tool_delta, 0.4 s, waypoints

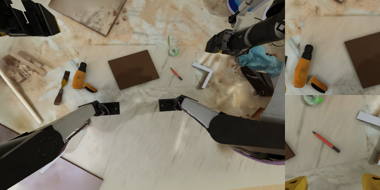R 325 340 211, 5 96 28, 99 -2 -11, 52. L -297 242 205, -3 87 48, 100 0 5, 94. Camera 674, 4 100 4, 100 -4 0

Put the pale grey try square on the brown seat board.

R462605611482484518499
